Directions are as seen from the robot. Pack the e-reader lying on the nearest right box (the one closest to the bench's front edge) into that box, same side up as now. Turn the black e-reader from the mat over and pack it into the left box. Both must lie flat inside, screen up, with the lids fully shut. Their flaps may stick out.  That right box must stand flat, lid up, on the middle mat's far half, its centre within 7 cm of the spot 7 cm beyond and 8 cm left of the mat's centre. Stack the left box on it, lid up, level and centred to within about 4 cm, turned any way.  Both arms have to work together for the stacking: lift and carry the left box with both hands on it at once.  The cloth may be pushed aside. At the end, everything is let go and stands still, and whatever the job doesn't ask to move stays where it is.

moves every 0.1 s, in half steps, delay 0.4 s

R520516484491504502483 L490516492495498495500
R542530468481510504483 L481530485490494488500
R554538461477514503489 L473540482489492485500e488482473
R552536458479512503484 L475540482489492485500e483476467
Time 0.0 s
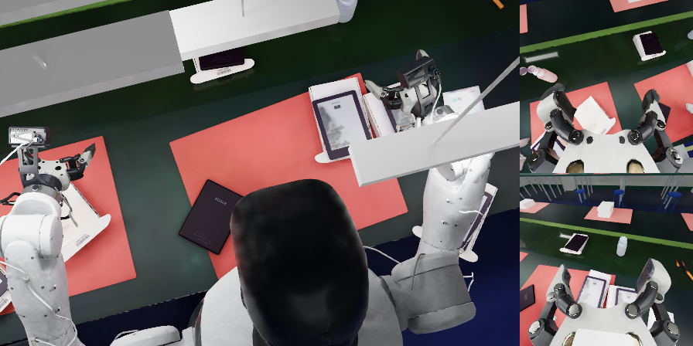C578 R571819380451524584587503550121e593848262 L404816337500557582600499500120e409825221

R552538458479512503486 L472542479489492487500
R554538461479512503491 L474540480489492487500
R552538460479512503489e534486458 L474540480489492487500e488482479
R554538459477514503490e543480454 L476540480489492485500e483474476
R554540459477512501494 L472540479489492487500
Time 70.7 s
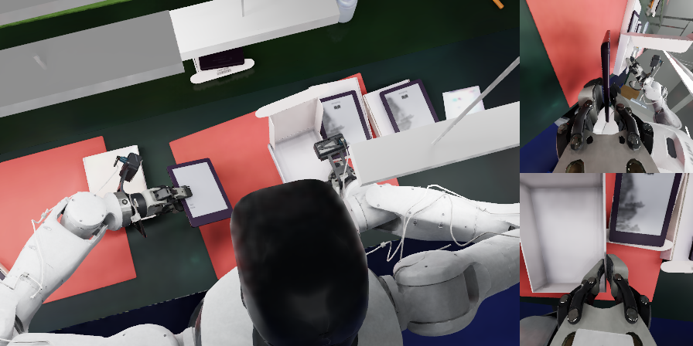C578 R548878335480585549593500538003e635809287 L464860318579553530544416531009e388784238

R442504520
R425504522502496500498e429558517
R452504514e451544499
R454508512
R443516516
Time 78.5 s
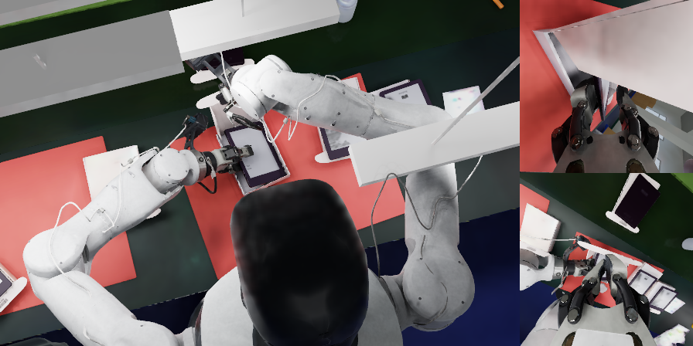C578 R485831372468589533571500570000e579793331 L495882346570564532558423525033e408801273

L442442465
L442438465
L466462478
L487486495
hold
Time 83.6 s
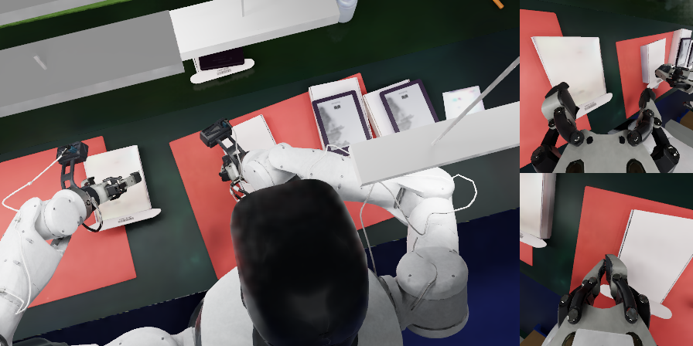C578 R481879338454586521576526559000e587829309 L423865327537579548587452512111e386776230

R435504496481512520500e448534458 L474518496493506503507
R449504491484510515500 L476516499493502503505
R450506493482510515500 L484516498494502501500
R436504494479512522500 L486518499492506498500
R450504493484510517500 L486514499492504498500
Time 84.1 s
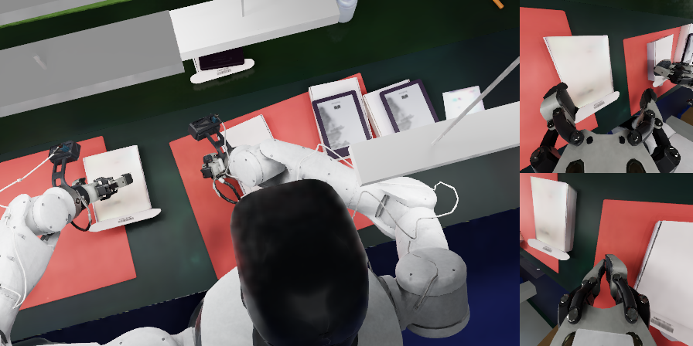C578 R468880338443581514575544548000e579835304 L417868327539581543588453511116e387777232

R457506492485508513500 L488516499492502498500
R450504495484510515500 L490518498492504498500
R448504495484510515500 L490518498492504498500
R470504495492506508500 L492512498
R478502497492504506500 L494510499
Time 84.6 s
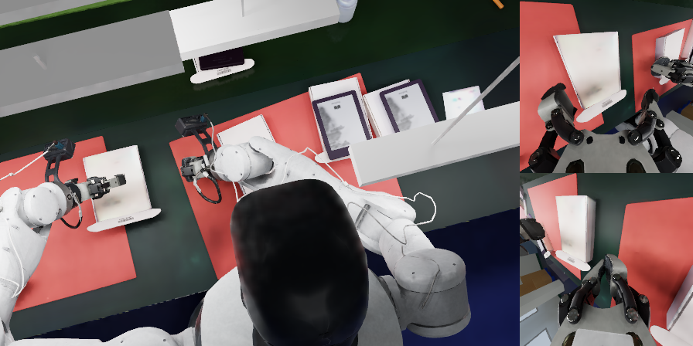C578 R455881337433574508571561534000e568839297 L413872327540584537588453510118e387778236

R474500496492504508500 L497510497496502499500
R474500496492504508500 L497512497
R479502495492504506500 L497510497496502499500
R482502496494504507500 L497510495
R482500496494502507500 L497508497496500499500
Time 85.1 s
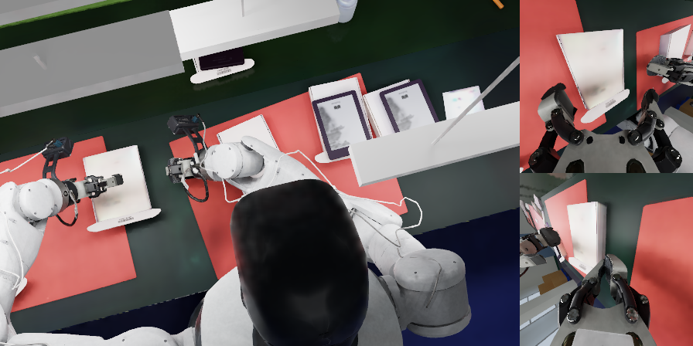C578 R446882337427568506567570524000e561840294 L412874327542585533588453510118e387779239

R485502495495502505500 L498508498
R484500497495504505500 L498508498496502499500
R486498497495502505500 L498508498
R493500496 L498506498
R496500499 L499504496
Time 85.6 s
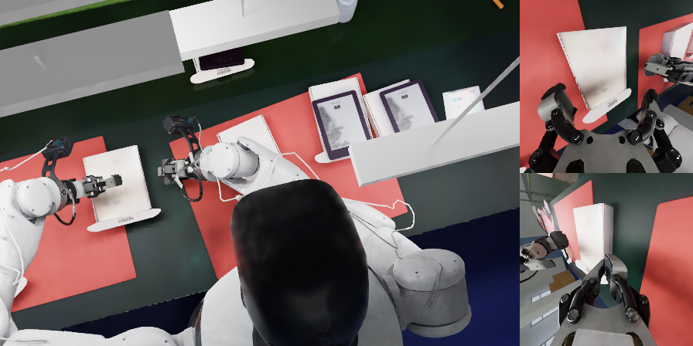C578 R442882336423564505564575519000e558840292 L411875327543585531587453510118e388780241

R496498499 L499504496
R496496499 L501504496
R498496500 L501504496
R498496500
hold
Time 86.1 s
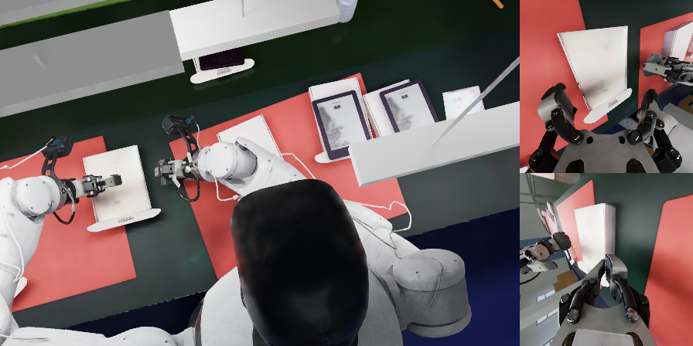C578 R440883336422563505562576516000e556840292 L411876327543585529587452510118e388780242

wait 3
R493518496 L502522500
R489536495 L506542501
R495532497 L504534499
R495528497 L504530499
R490526498 L503530503
R492526498 L506534499
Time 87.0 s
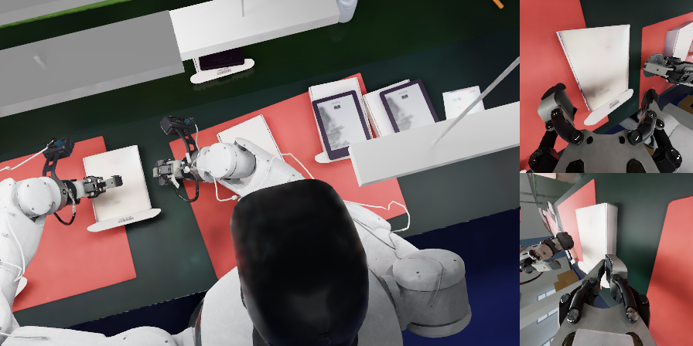C578 R439884336421562504561577516000e555839291 L411879327543585529587452510118e388781243

R492520498 L506526501
R492516498 L508520502
R492514498 L509516504
R496508499 L505508503
R494504499 L505502503
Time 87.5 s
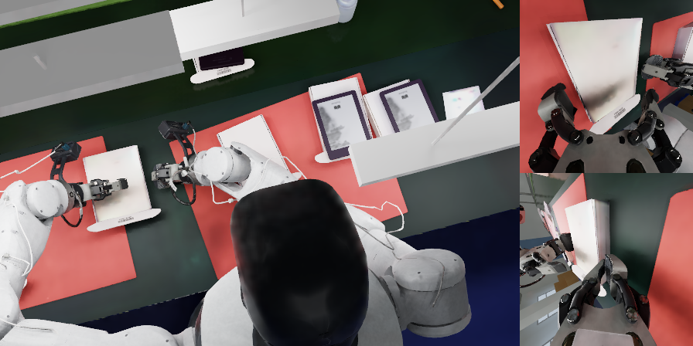C578 R437890335422562504562577516000e552839291 L412887327543585529587452511118e389784246

R490502500 L509500504
R492502500 L509500504
R492502498 L512500503
R490502498 L511500505
R492502498 L509498504
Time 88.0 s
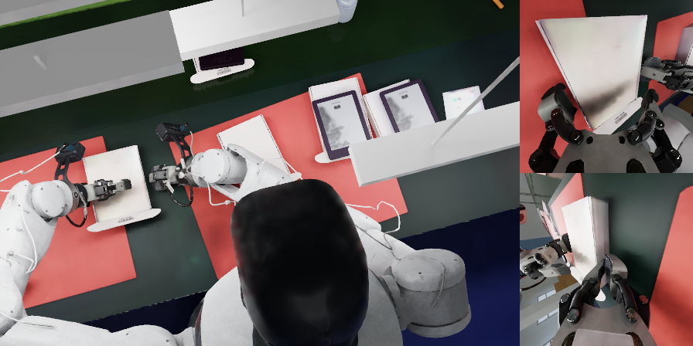C578 R435892334422562504562577516000e550838291 L414889327543585529587452511118e390786248

R496500499 L510498502
L510498502
L510498502
L510498502
L510498502
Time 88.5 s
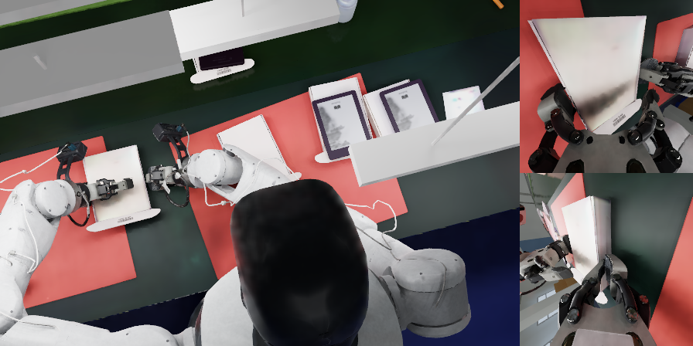C578 R433892334422562504562577516000e548837291 L414890327542586529587453511119e390786248

L510498502
L508498502
L508498502
L508498502
L508498502
L508498502
L508498502
L508498502
L508498502
L508498502
R496500499 L510498502
R493500496 L512498503
R493490496 L514486503
R495478497 L514476503
R497460497 L516462503
R498448498 L517452506
R498444498 L519448506
R500444498 L519448506
R500444498 L519448506
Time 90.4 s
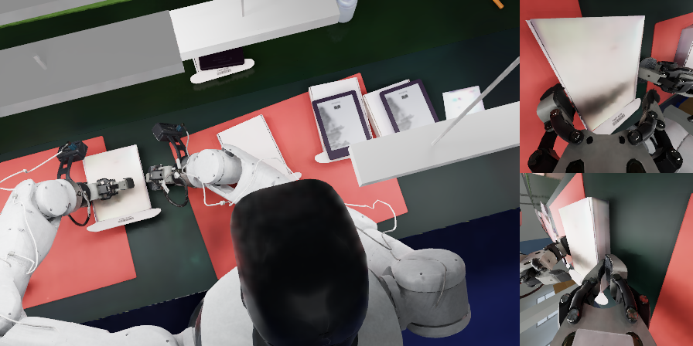C578 R433891334423564505563576515000e548837291 L415887327542586529588454512121e389784247

R500444498 L519448506
R497462497 L517464506
R494478499 L513482505
R495488497 L512492503
R495490497 L514492503
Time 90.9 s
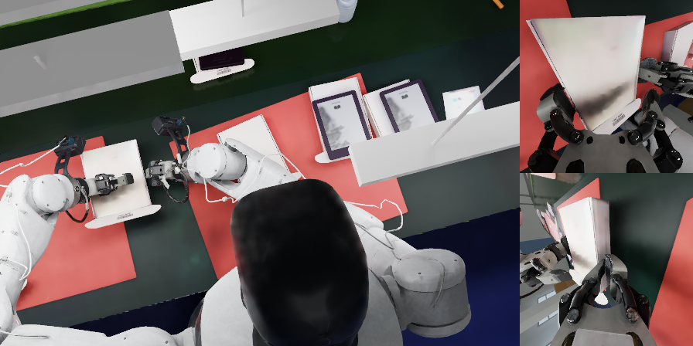C578 R435880335423564505563576515000e552838292 L417877328542586529588454512121e388780243

R493490496 L512492503
R493490496 L512492503
R493490496 L512494503
R493490496 L512494503
R495490497 L512494503
R495490497 L512494503
R493490496 L512494503
R493490496 L512494503
R493490496 L512494503
R521490505 L541492509501500496500
R551488511502496502500 L570492518501498496500
R543492510 L564492514
R545494510500496502500 L564492514503500497500
R554490508500494502500 L575494515
R543494508 L562492514
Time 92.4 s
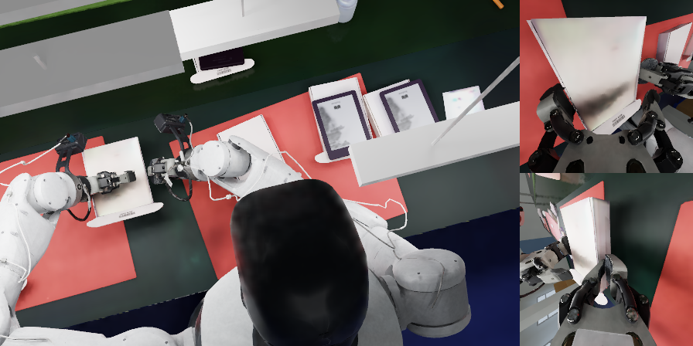C578 R439877336423563505563576516000e555839293 L420874329541586529588454513121e388779243

R541492507500496502500 L561494512501500496500
R553490510499494504500 L573496514
R543494510 L562492514
R543494508 L563492512500500498500
R552490507500494502500 L573494514
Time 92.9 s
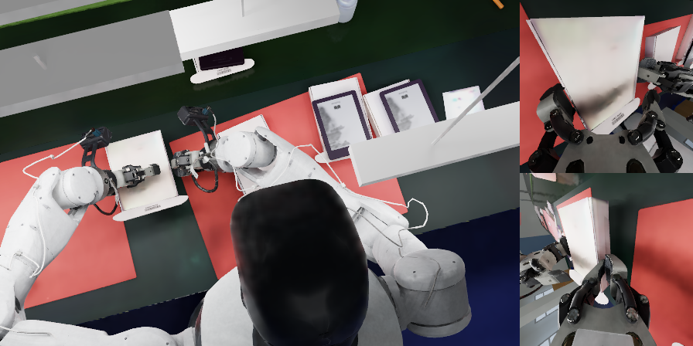C578 R451877340423564503563575518000e566841294 L433874332541586531587453515121e389781247

R543494508 L563492512503500497500
R543494508500496502500e528504492 L563492512
R552490507499494504500e535504491 L573494514500498498500
R543496508 L562492514
R543494508500496502500 L563490512501500496500
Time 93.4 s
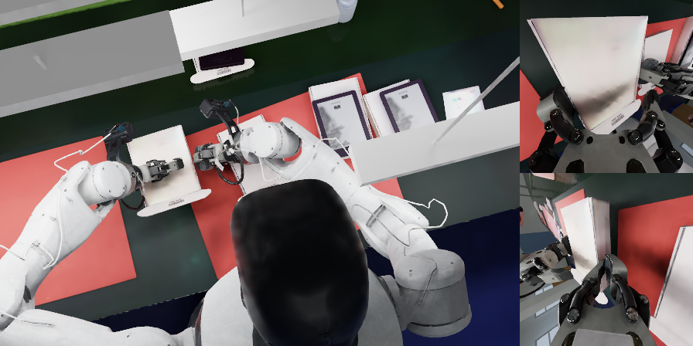C578 R465877343423564501563576519000e576841295 L447873335540586532587454517121e391782253

R552492507499494504500 L573494514
R541494507 L562490514
R544494506500496502500 L563492512503500497500
R554492506502494502500 L573494514
R543496508 L563490512501500496500
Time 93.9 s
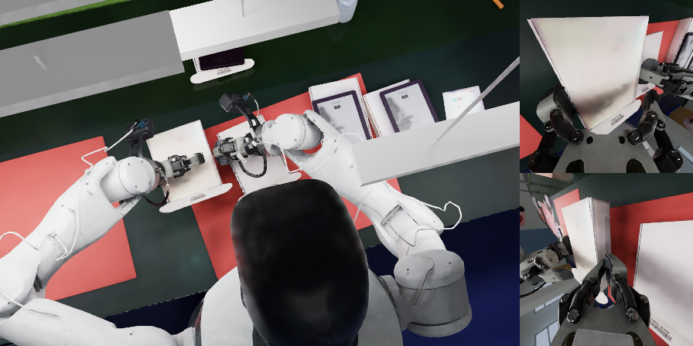C578 R477876346422563498561576521000e584841294 L460874338539586533586454521121e394785259

R541496507500496502500 L561490512
R552490507499494504500 L570494516500498498500
R541494507 L562492514
R541496507500496502500 L561492514503498497500
R552492507500494502500 L570492516
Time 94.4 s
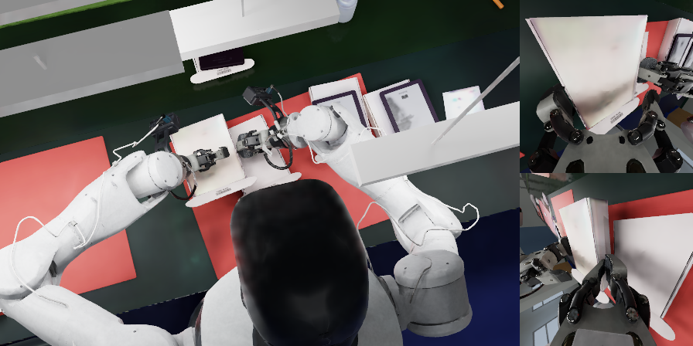C578 R490876350423563497561576523000e593839294 L473873341538586534586453522121e398789267

R543496508 L563490512
R541498507498496502500 L561490514501500496500
R552496507497494503500 L570494516501496496500e542506542
R541498509 L560492515e533498536
R526510504 L544506512
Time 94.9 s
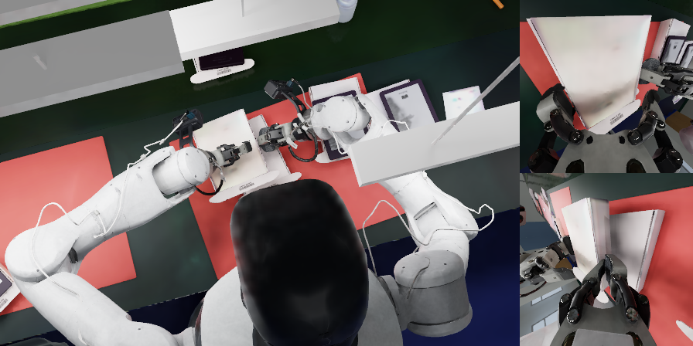C578 R503876353423563495560576525000e600837294 L486873344537586535585454524121e405793274

R525524499500496502500 L542520514502500498500
R517532498 L536528506
R501532494 L520528502
R508518500499498504514 L493516494e496492499
R521504507500498502505 L478502489e481480492
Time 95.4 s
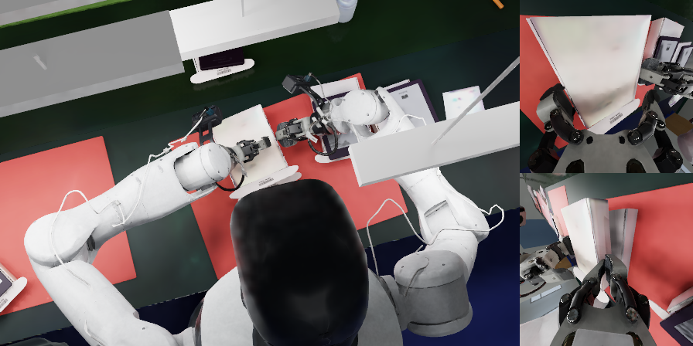C578 R514877356423563493560576527000e604835294 L497875347536586536585453526121e412794280

R535468508498500502525e533476507 L465466482
R547440509500502500521e548468507 L457440480
R548424507503500497540 L462420479
R543416501500500498535 L467410480
R541414501500500500540 L470408479e463436475
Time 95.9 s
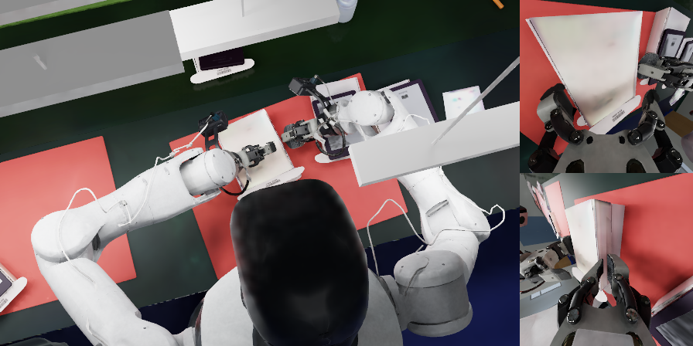C578 R518881356422562491558577527008e606834294 L499878344539585536584451525120e412795281

R543412501502500498540 L469408481e467430474
R526448502502500498527e534466505 L475444494
R509482504502500498512e520478504 L485480503
R504504501 L491500504
L490502506
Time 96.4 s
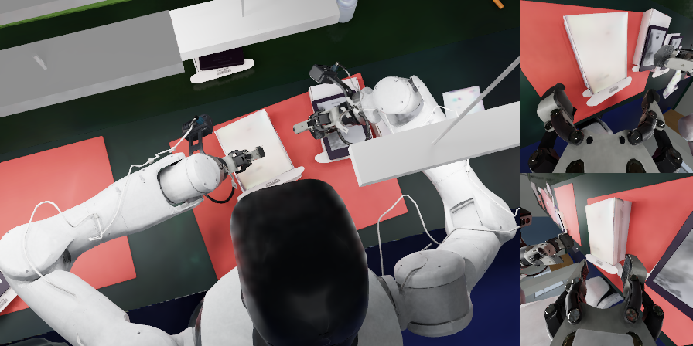C578 R528862357422562490558577526070e616827295 L492859337539585535584451525120e403784274

R504500501 L490502506
R504502501 L490500506
L490500506
L495500505
hold
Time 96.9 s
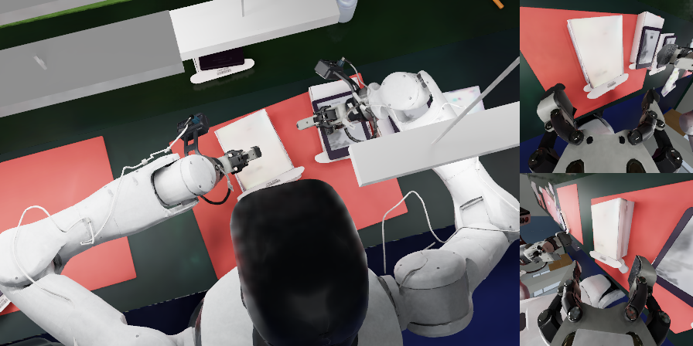C578 R530857357422562491558577527089e619823296 L491854336539585536584451525120e401779273

hold
hold
hold
hold
hold
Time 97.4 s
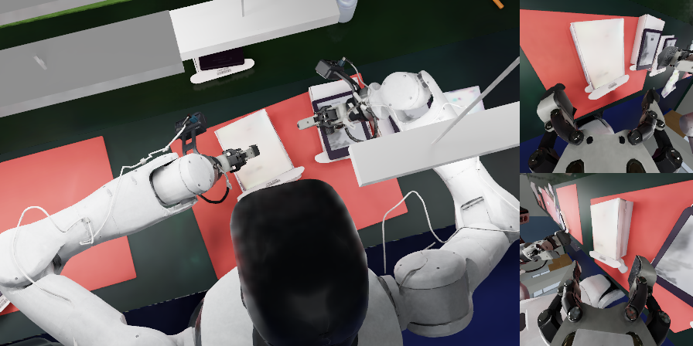C578 R531857357422562491558577527089e620823296 L490854336538585536584452525120e401779273

hold
hold
hold
hold
hold
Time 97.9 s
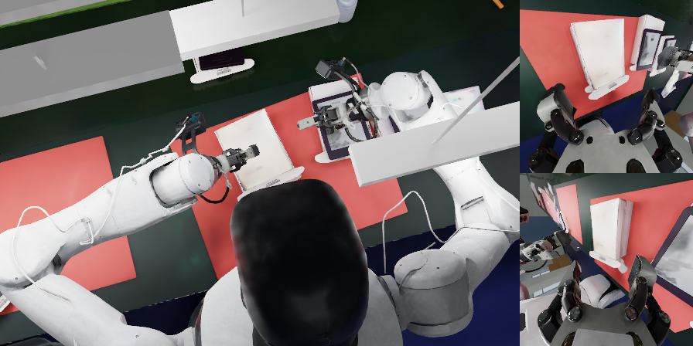C578 R531857357422562491559577527089e620823296 L490854336538585536584452525120e401779273

hold
hold
hold
hold
hold
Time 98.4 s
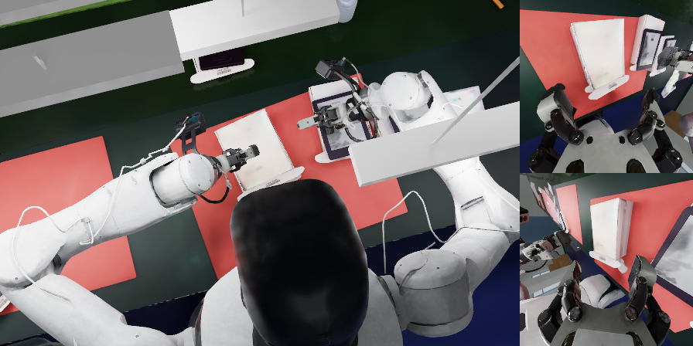C578 R531857357422562491559577527089e620823296 L490854336538585536584452525120e401779273

done
